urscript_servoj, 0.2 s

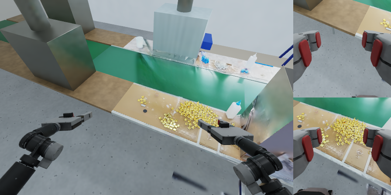R joints -108 92 -112 110 -27 -47 -154, 543 -394 282, 76 3 -65, 1 -100 -3, 106. L joints -87 -92 109 -93 22 47 -29, 607 421 270, 74 2 -68, 2 -100 0, 105. Torso joints 353. Base. Camera 80 -2 1023, 67 0 -74, 0 -100 0
servoj([-1.8869, 1.6106, -1.9622, 1.9145, -0.4799, -0.8251, -2.6955]) # right
rq_move(0) # right
servoj([-1.5227, -1.5996, 1.8944, -1.6235, 0.3836, 0.8189, -0.5062]) # left
rq_move(2) # left
set_torso([0.353])
set_base([0.000, 0.000, 0.0000])

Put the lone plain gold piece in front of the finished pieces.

rq_move(3) # left
set_base([0.009, 0.004, 0.0141])
